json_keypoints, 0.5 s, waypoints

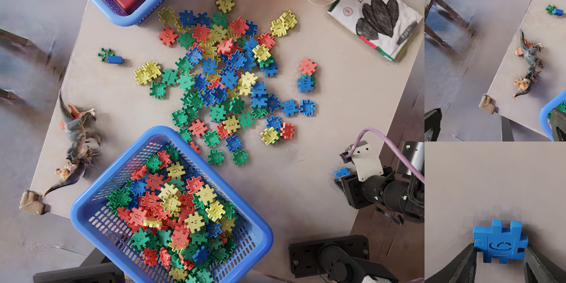R 177 -380 17, -3 0 -100, 21 -98 -1, 37. L 271 352 314, 48 1 -88, -1 -100 -1, 90. Camera 350 -29 550, -7 -5 -100, -12 -99 6
{"right": {"points": [180.0, -379.9, 137.2, 170.6, -352.0, 17.4, 182.4, -407.7, 17.1]}, "left": {"points": [213.4, 351.1, 419.4, 270.2, 297.1, 313.3, 270.9, 406.7, 314.6]}}

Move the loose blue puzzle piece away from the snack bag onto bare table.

{"right": {"points": [178.8, -380.5, 136.9, 172.2, -357.7, 17.0, 182.0, -403.6, 16.9]}}
